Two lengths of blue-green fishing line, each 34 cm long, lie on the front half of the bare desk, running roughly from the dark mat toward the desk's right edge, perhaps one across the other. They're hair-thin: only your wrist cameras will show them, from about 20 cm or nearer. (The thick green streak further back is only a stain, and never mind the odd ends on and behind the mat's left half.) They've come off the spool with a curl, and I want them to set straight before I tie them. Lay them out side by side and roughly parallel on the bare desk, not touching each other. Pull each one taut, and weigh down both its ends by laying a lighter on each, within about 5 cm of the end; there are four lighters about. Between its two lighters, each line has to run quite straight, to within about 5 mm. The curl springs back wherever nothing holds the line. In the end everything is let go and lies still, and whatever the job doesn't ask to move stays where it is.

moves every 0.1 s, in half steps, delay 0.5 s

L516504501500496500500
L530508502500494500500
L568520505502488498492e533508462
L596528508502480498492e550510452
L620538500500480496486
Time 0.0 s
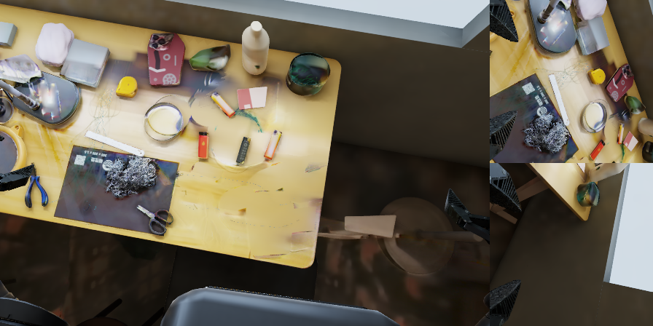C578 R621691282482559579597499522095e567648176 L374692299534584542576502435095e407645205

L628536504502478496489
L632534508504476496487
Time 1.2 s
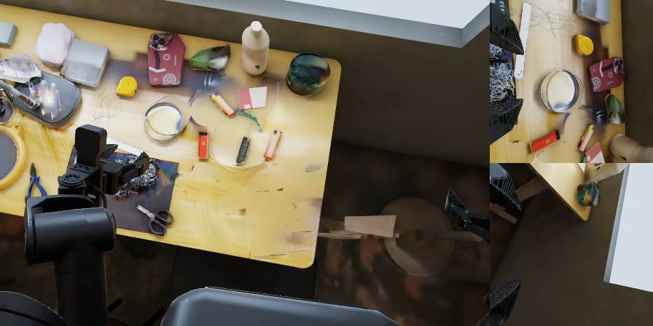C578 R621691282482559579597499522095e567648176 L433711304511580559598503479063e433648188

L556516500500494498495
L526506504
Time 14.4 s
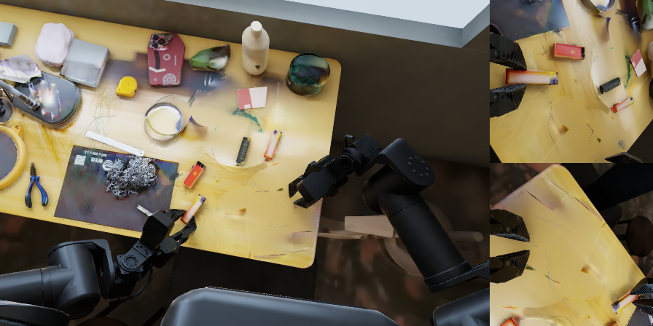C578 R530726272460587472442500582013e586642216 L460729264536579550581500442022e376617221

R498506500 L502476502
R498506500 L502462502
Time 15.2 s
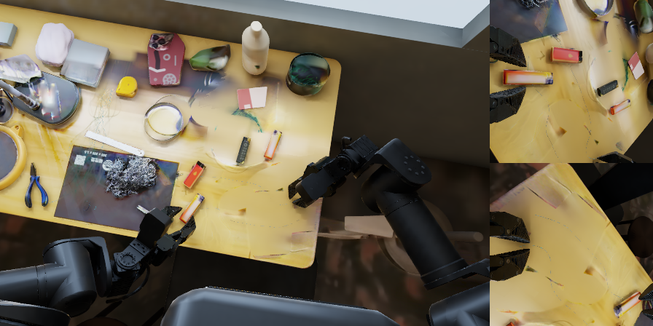C578 R530729272460587472442500582011e585642218 L461725265534580549583500444032e375615223

R496504500 L588496603502476498507
R498504500 L587498595502478498505
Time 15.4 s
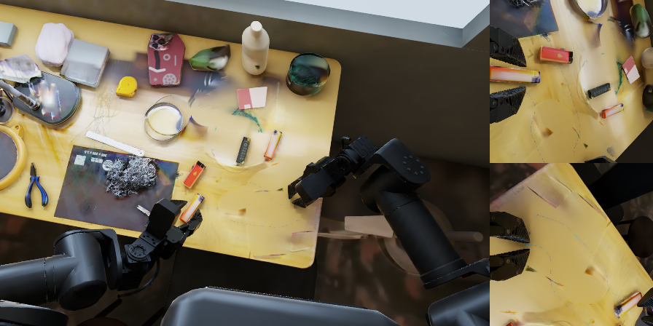C578 R529730272460587472442500582011e585642218 L468722273530580552586500450034e379621223

R498504498 L560496575502484498500
R498506498 L540496547500490498500
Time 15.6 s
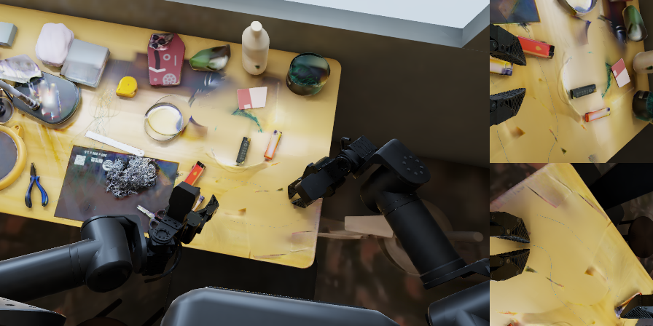C578 R529730272460587472442500581011e585642218 L478722282527580554590500456038e388631224

R498506498 L514498523
R498506498 L507498509
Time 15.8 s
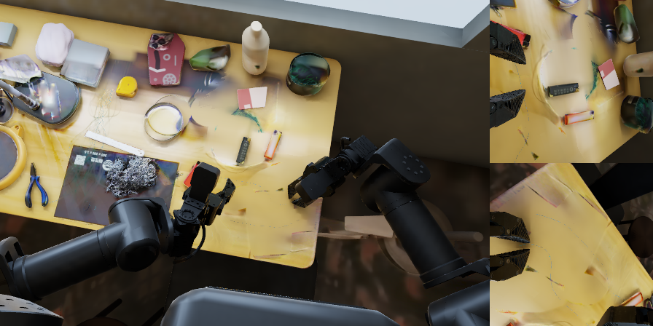C578 R529730272460587472442500581011e585642218 L489722294521580557594500466043e401642226

R498506498
R498506498
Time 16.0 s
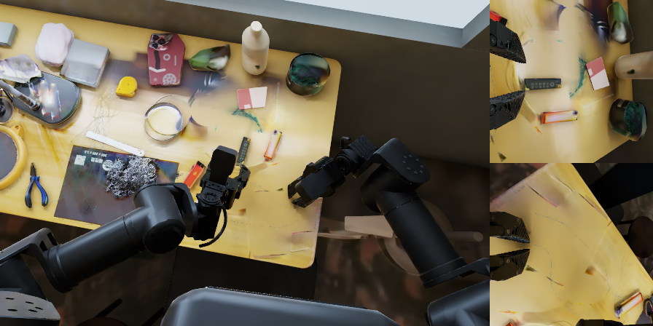C578 R529730272460587472442500581011e585642218 L494722300519579558595499470044e407645228

R498506498
R498506498
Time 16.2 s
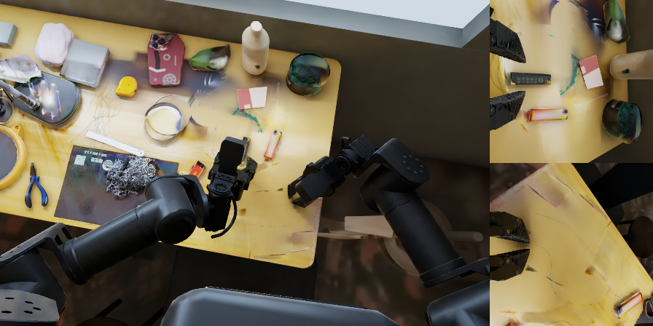C578 R529730272460587472442499581011e585642218 L496722303518579559596500472045e410647229

R498506498
R498506498
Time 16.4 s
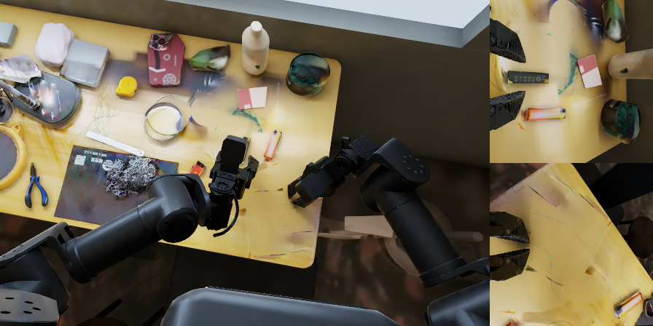C578 R529730272460587472442499581011e585642218 L496722303517579559596500472045e411647229

R498506498
R498506498
R498506498
R498506498
R498506498
R498506498 L500512500
R498506498 L500522498
R498506498 L498528496500500500496
R498506498 L500530494
R498506498 L498526494500500500492
R498506498 L500522494500500500494
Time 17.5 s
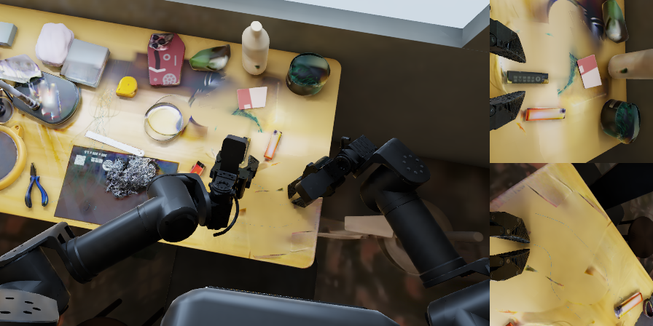C578 R529730272460587472442499581011e585642218 L496722303518579559596499472045e411647229

R498506498 L500516494
R498504498 L500512496
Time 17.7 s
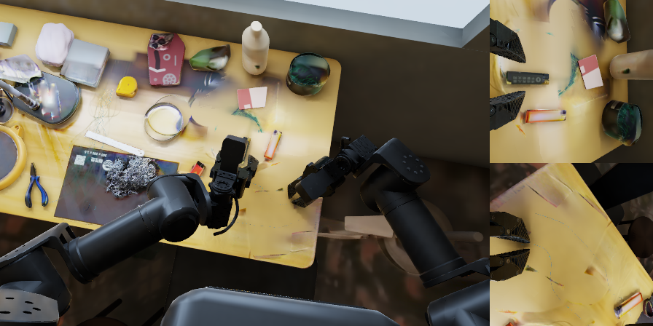C578 R529730272460587472442499581011e585642218 L496725303518579559596499472044e412647229

R498504498500500500489 L500506496500502500463
R498504498500500500489 L502502496500502500463
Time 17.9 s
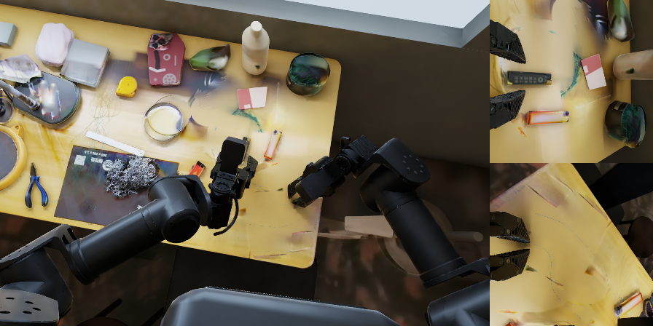C578 R529730272460587472442499581011e585642218 L495727303518579559596499472041e412648229

R498504498500500498493 L500500498500500502473
R498502498 L500500498500500502480
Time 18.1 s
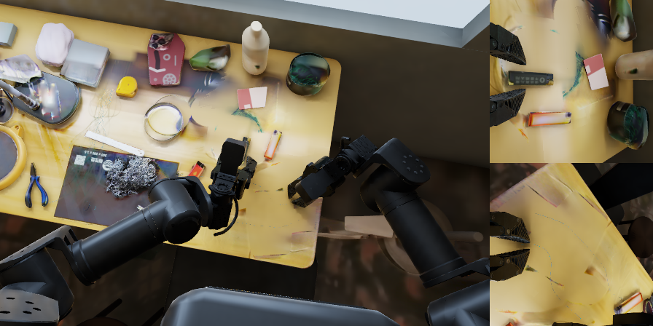C578 R529730272460587472442499581011e585642218 L495729303518579559596499472037e413648228

R500494502 L502486498500500500480
R502486506 L500470498500500500480
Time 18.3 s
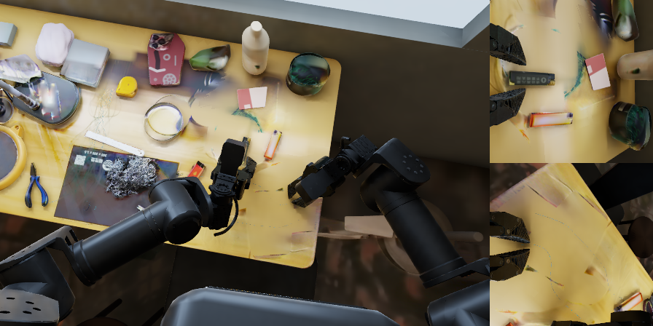C578 R529730272460587472442499581007e585642218 L496730303518579559596499472028e413648228

R506488525 L524458478
R513494543 L548456458
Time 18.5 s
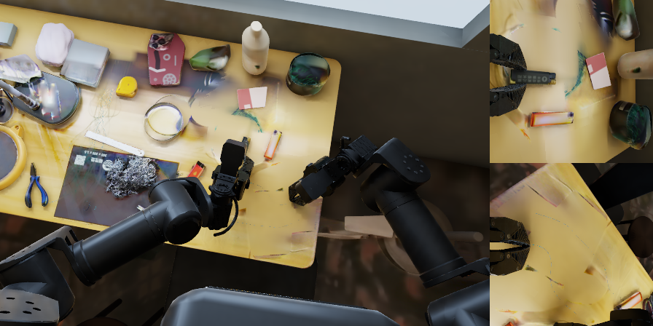C578 R529730273460587472442499581000e585642218 L495730303517579559596500472021e413648228

R514496549 L582478428
R510498549 L595500415e568526447
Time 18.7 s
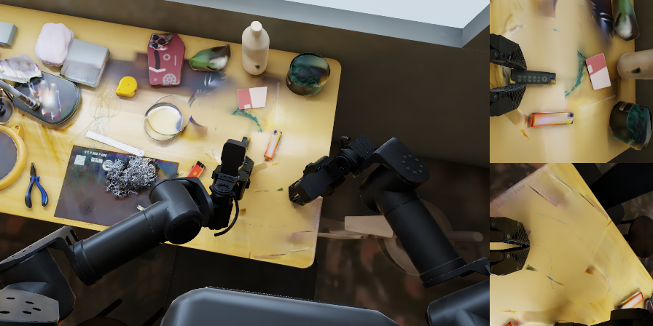C578 R529729273461588472442500581000e585642218 L496729302518579559596500472021e413648228

R511502537500498500500 L593512409e573524444
R512502527 L585514410
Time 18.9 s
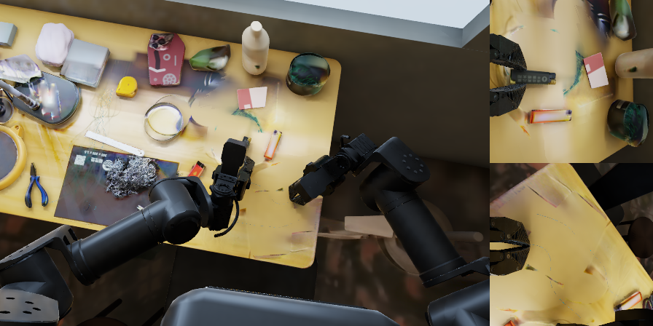C578 R530728274461588472442500581000e585641220 L496725302516579559596501473021e413648228

R513502515 L559510438
R509500507 L539506459
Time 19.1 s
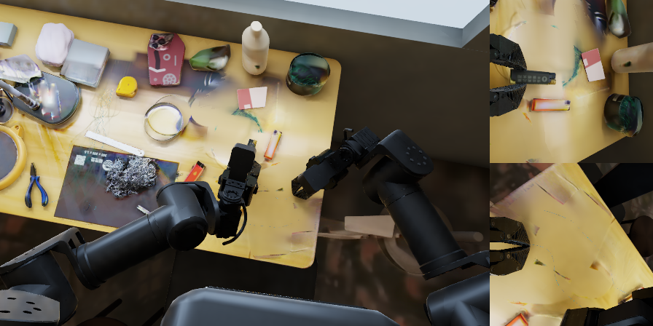C578 R532728279461588472442500581000e584640224 L504722296517578560596500472021e417650225

L513502485
L505500492
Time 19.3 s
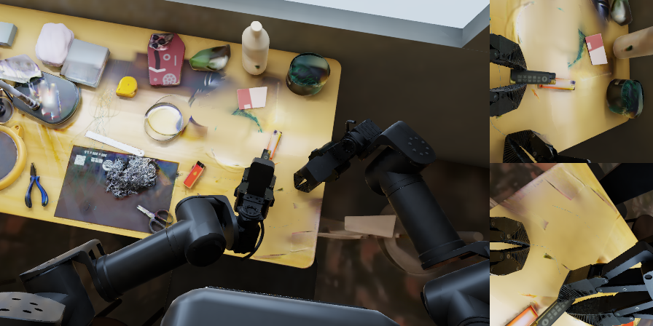C578 R533729283461588472442500581000e582639228 L514722287517578559596500472021e424652221

L500500500
hold
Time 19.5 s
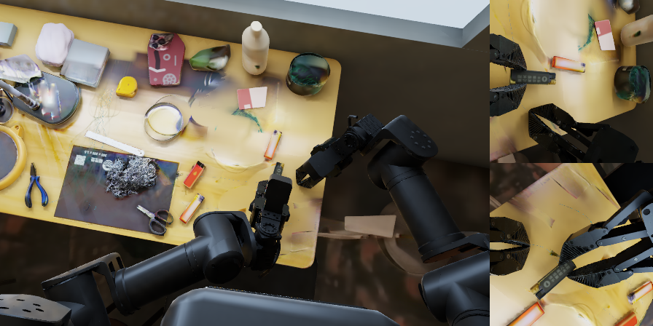C578 R535729284461588472441500581000e582638230 L521723280518579559596499472021e429653217

hold
hold
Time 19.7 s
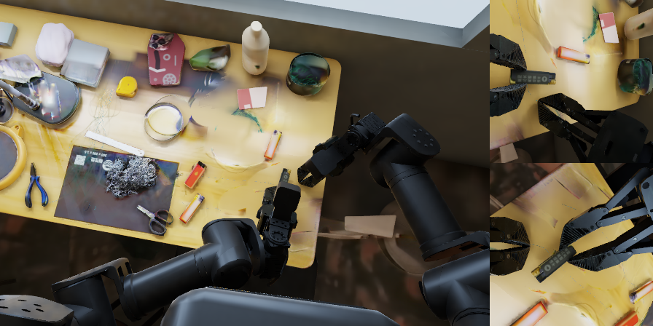C578 R536729284461588471441500581000e582638230 L523724278518579559596499472021e431654216

hold
hold
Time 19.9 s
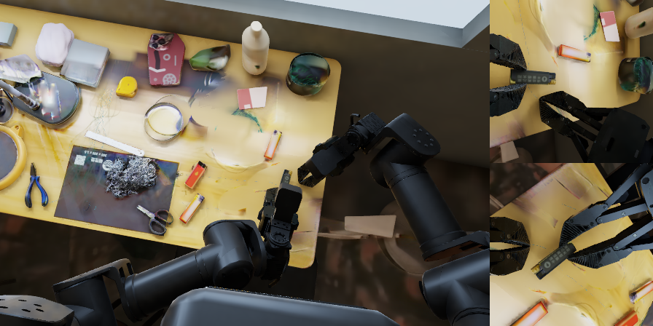C578 R536729284461588471441500581000e582638230 L523724278518579559596499472021e431654216

R500502500 L508508501
R502502500 L514514499
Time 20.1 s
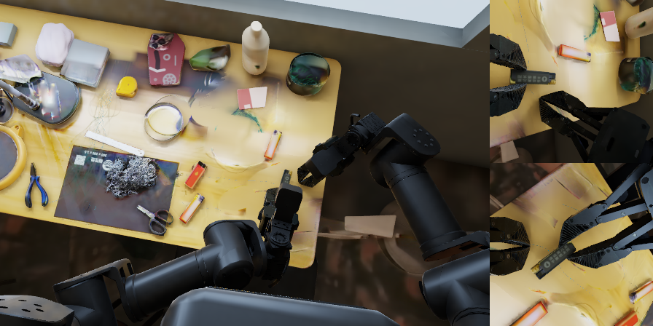C578 R536729284461588471441500581000e582638230 L523724278517579559596500472021e432654216

R502502500 L520518500
R502504500 L522522500
L516520499e510500521
L510516499e502500524
L502508504502502500514
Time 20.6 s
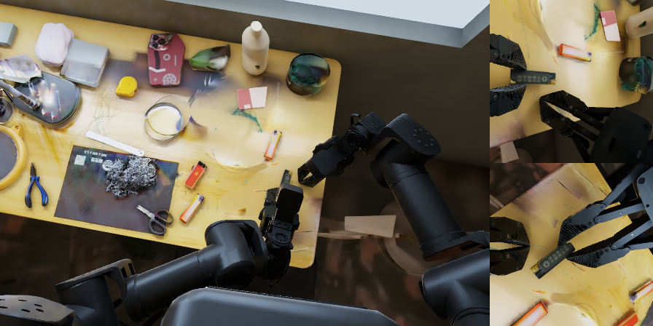C578 R536729284461588471441500581000e582638230 L524725278517579559596500472021e433654216

L500504502500502500512
L498502502500502500510
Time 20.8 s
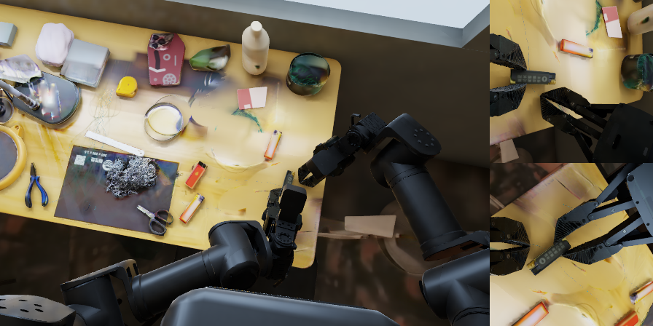C578 R536729284461588472441500581000e582638231 L526727278517579559596500472021e435654217

hold
hold
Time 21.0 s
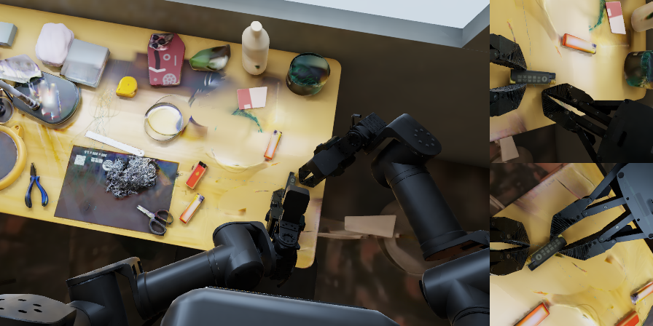C578 R536730284461588471441500581000e582638231 L527729278517579559596500472021e436654218

hold
hold
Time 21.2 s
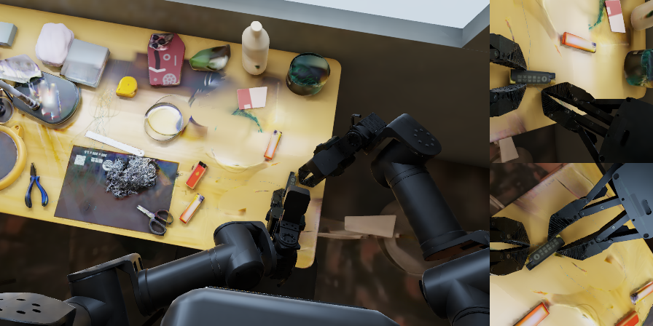C578 R536730284461588471441500581000e582638231 L527729278518579559596500471028e436654219

R502500500 L500496500
R504500498 L500494500
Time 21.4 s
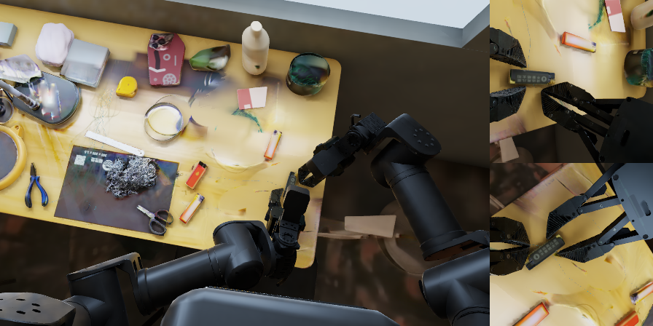C578 R536730284461588471441500581000e582638231 L527729278518579559596500471031e436654220

R506500498 L496476502
R508500499 L492458501
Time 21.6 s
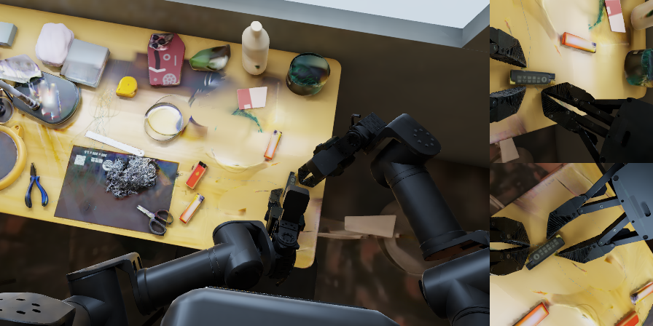C578 R536730284461588471441500581000e582638231 L527729278518579559596500471031e436654220

R508500499 L478456548500500498506
R508500499 L465466591500502500506
R508500499500500500514 L451480633504502500511
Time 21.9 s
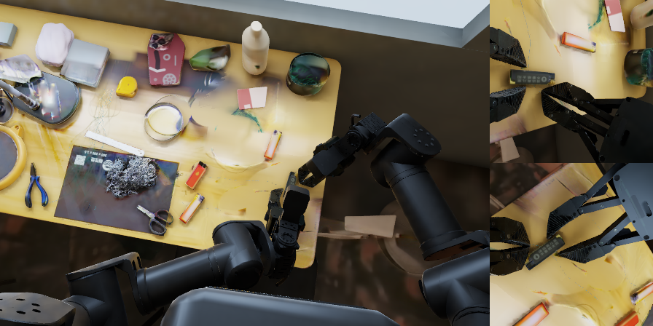C578 R536730284461588471441500581000e582638231 L527729278518579559596500471031e435654220

R508500499500500502508 L457492639504504498508
R510498501500502500507 L459502607504502502508
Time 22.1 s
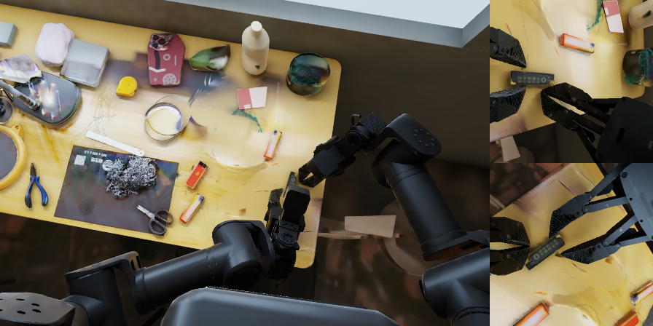C578 R537730284461588471441500581000e582638231 L527725278518579559596500470031e434654221

R512496503 L472500574502500502505
R512480503500500500505 L489500531
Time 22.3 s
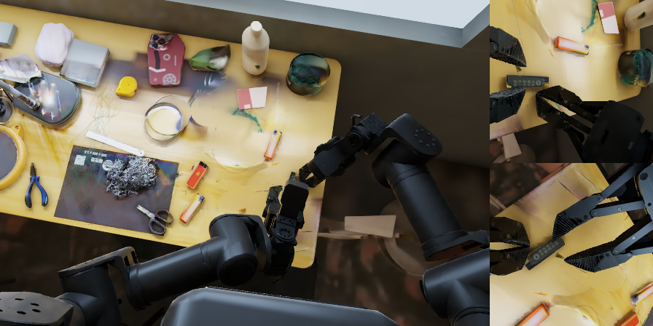C578 R537730284461588471441500581001e582638231 L523722288520580557595499468037e430653226

R514464501 L493498517
R499464462500510500506
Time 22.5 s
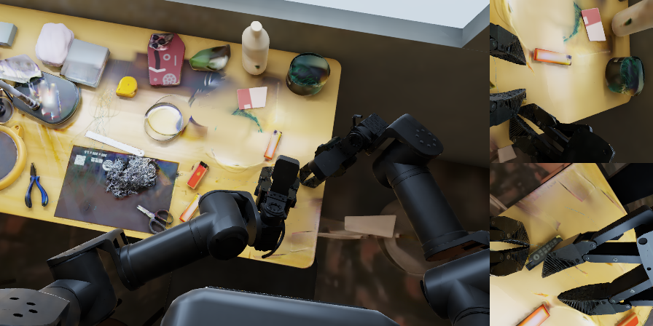C578 R537730284461587471441500580007e582638231 L520722298522579557594498467041e429652231

R485470417500522502505
R472494371496524504505
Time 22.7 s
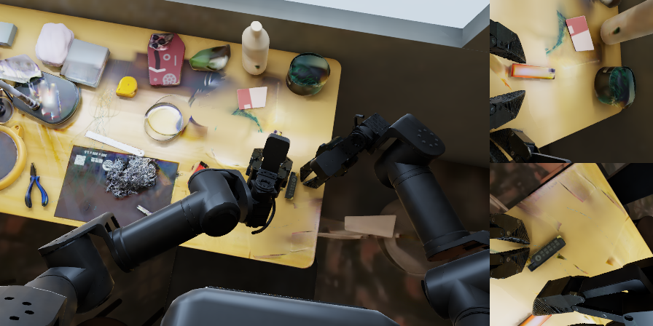C578 R538729285461588472441500581008e583637230 L518722305522579557594499466044e428651235

R469508361496526504500
R475510390496518502500 Le495496512
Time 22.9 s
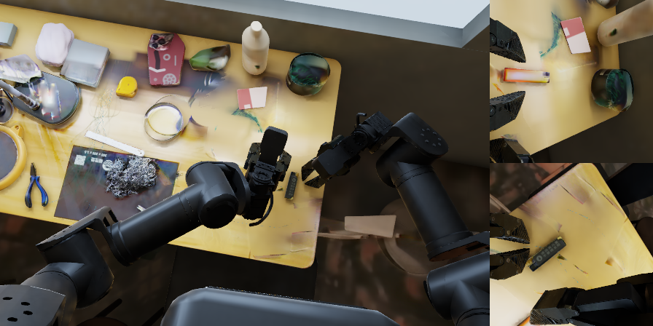C578 R539725285461587471441500581010e585638228 L517721307521579558594499466045e428651237

R484508421496510502500 Le495496512
R495504463498506500500
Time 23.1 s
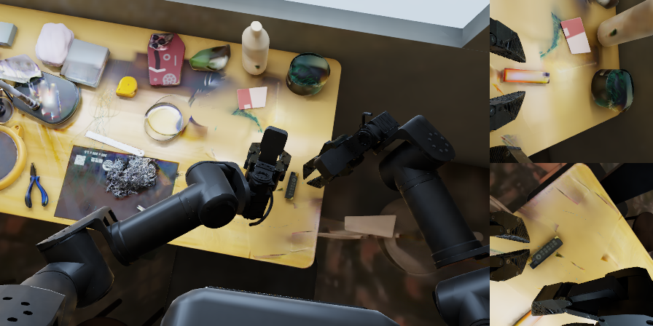C578 R537721279458588476448499585013e589639219 L517721307521579558594500466045e428651237

R501502482
R502500496
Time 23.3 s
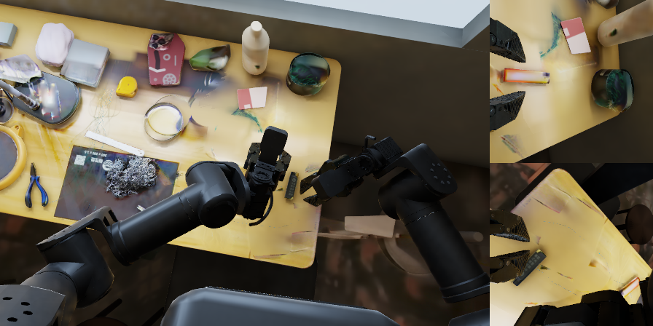C578 R534722268455587480457498590016e593640205 L517722307521579558594500466045e428651237

R504500498
R504500498
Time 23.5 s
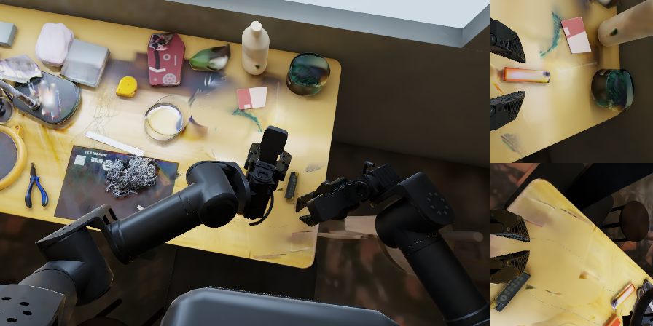C578 R532722259454587481461499592016e594640197 L517721307521579558594499466045e427650238

R504500498
hold
